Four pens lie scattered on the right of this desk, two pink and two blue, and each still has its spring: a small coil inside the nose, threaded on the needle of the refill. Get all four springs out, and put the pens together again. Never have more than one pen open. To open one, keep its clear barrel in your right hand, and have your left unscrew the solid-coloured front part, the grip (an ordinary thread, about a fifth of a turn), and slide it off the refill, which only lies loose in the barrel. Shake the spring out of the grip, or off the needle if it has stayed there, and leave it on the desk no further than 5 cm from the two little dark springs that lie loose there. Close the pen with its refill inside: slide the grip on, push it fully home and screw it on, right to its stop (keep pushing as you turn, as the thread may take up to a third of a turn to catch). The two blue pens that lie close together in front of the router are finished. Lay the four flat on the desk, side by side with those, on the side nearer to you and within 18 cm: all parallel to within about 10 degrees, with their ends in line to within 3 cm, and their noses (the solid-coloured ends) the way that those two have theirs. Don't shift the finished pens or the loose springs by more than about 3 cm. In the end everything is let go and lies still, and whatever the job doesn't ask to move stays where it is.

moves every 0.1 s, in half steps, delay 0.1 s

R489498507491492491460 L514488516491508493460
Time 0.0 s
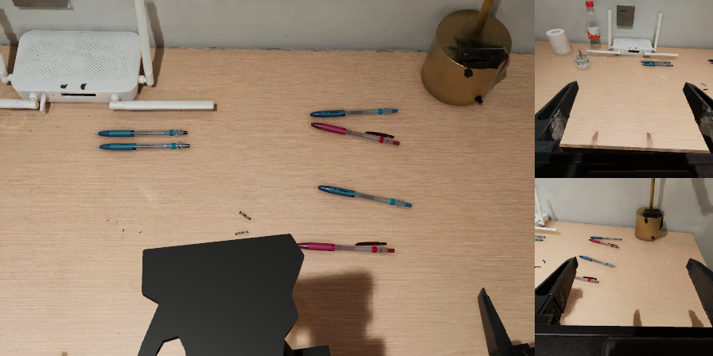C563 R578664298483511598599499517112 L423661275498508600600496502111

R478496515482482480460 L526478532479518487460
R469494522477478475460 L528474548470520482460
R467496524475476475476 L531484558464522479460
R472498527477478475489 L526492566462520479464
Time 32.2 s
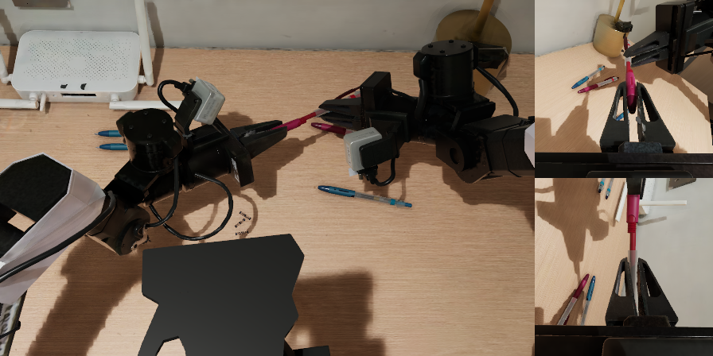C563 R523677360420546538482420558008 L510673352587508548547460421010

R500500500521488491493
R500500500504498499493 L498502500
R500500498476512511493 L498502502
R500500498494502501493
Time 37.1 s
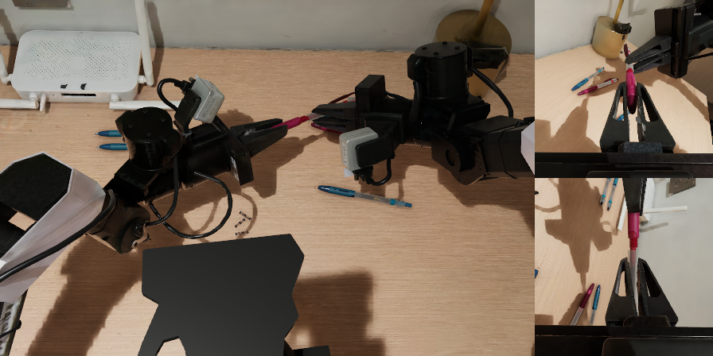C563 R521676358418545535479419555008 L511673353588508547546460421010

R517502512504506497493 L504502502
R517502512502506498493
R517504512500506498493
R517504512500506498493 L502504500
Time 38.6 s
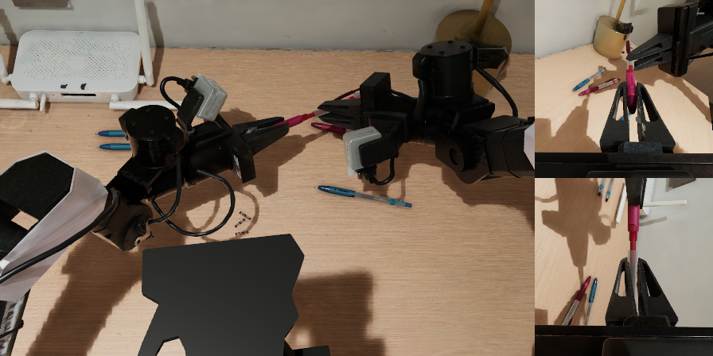C563 R523677360419545538480419555008 L512673354588508547546460421010

L523504509
L518502504
L516502504
R496500498 L515504506
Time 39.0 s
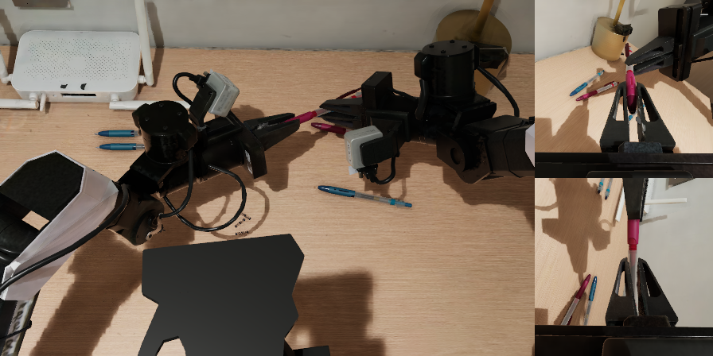C563 R523677360420545538480419555008 L515674356588508547546460420010

L509504505513502508491
L506502503530504516491
R496500498 L502502500557506531491
R496500498 L502502500575506542491
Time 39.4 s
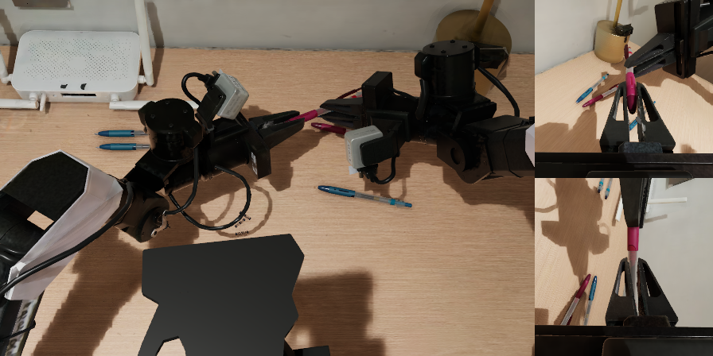C563 R523677361420546538480419555008 L516674356588508547547479414010

R496498498 L502502500581508544491
R496498498 L500502500583508545491
L500502500583506545491
L498502502581506543491
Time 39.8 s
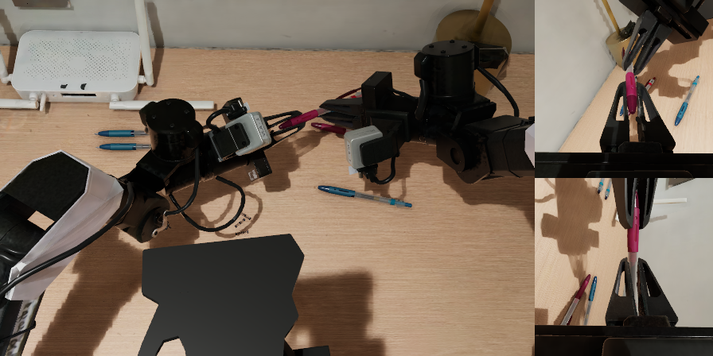C563 R523677360420545538480419555008 L516674356588508546535554423010

L498500502581506543491
L496500501583506543491
L496500503583506545491
L496500503583506545491
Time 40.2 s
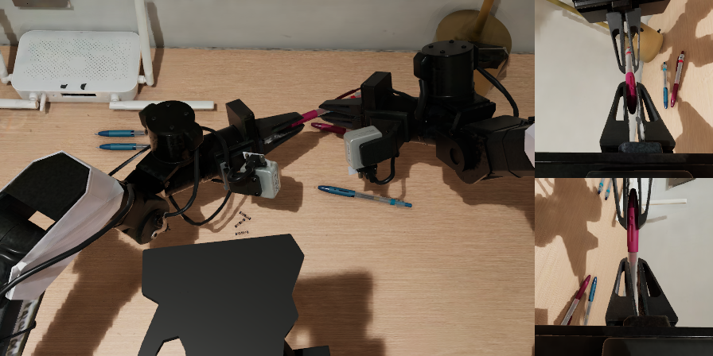C563 R523677360419545538480419555008 L516674355588508546507595470010

L492498501547502524491
L490496499513500506491
L492496501
R504500502 L494494503
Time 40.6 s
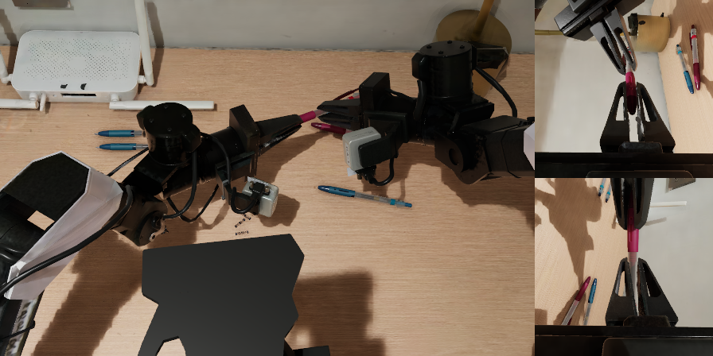C563 R522676360419545537479419554008 L516674355588508546496599489010

R504502502 L494496503
R504502502 L494496503
R503502504 L496496503
R503500504 L496496503
R504502502 L496496503
R504502502 L496496503
R504502502 L496498503
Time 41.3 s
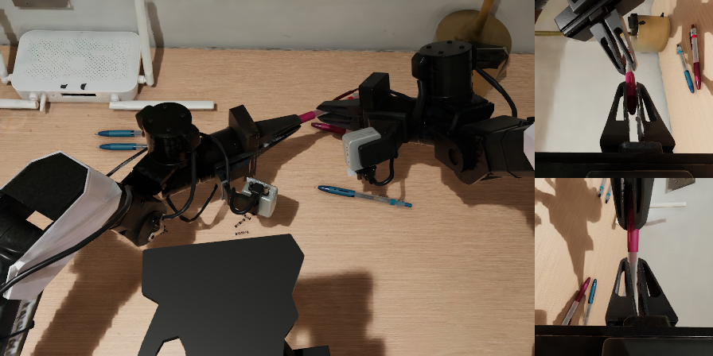C563 R522676360419545537480418554008 L515674355588508546496599490010

R504502502 L496498503
R504502502 L496500503
R504500502 L498500504
L498500504
L498500504
L498498504
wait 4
L498502502500498500521
L498500502500498500521
L500500498500500500516
R490498497 L516498484500508498500
R490498497 L518498482498508498500
